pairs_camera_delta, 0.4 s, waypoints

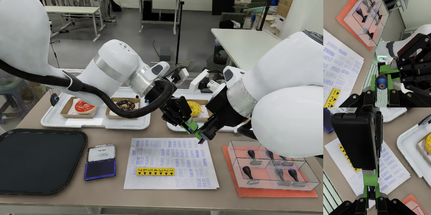R 114 76 542, -40 52 75, 56 -51 65, 14. L 89 59 551, 72 70 -4, 33 -39 -86, 23. Camera 573, 3 -78 -63

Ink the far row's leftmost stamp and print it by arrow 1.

R: position x=+12 y=-14 z=-19 rotation rx=-1.2 ry=+0.8 rz=+1.3 grip=+15 | L: position x=-4 y=+1 z=+0 rotation rx=+0.0 ry=-1.1 rz=+0.6 grip=-22
